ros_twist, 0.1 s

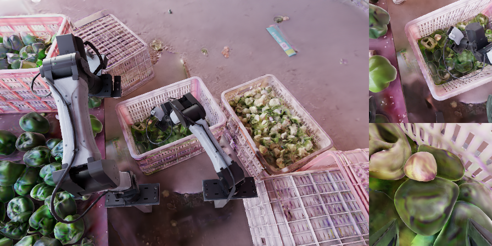R 462 117 136, 36 53 -76, 85 -53 3, 61. L 280 233 665, 47 -1 -88, -3 -100 -1, 98. Camera -180 -18 1202, 51 -1 -86, -6 -100 -2

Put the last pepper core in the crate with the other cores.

right_twist: {linear: {x: 0.007, y: 0.014, z: 0.014}, angular: {x: 0.04, y: -0.01, z: -0.02}}
right_gripper: {position: 0.060}
left_twist: {linear: {x: 0.000, y: 0.000, z: 0.000}, angular: {x: 0.00, y: 0.00, z: 0.00}}
left_gripper: {position: 0.098}
